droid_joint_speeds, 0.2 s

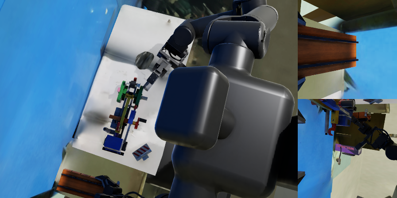R joints 26 -44 12 -101 95 -40 -59, 208 -134 159, 29 94 19, -17 -15 97, 76. L joints 46 16 7 -121 19 16 6, 283 314 44, 82 4 -57, 5 -100 0, 82. Camera 124 99 1150, 6 -18 -98, -95 -32 0

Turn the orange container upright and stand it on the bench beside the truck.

[0.00, 0.00, 0.00, 0.00, 0.00, 0.00, 0.00, 0.28, 0.22, 0.22, 0.10, -0.52, 0.31, 0.27, 0.26, 0.61]
